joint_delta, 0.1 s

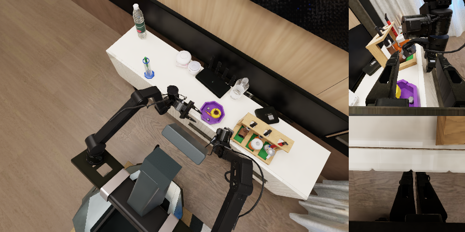R joints 30 124 -78 -6 -25 19, 445 -133 126, 49 0 -87, 1 -100 1, 3. L joints -17 129 -69 -85 -75 32, 419 42 294, 0 -99 12, -89 -5 -45, 46. Camera 120 -45 1140, 25 21 -94, 64 -77 0

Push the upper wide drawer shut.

R531431593476478524529 L500500500500500500501
